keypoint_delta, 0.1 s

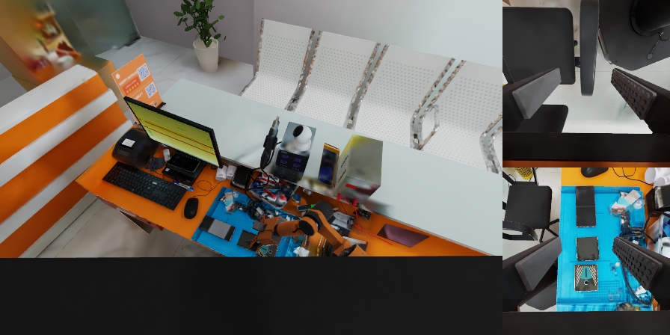R 0 846 260, -47 86 21, 41 1 91, 70. L -353 986 -127, -1 100 1, 91 1 -42, 71. Base. Camera 990, 0 83 56, 100 0 0

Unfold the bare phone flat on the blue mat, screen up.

done
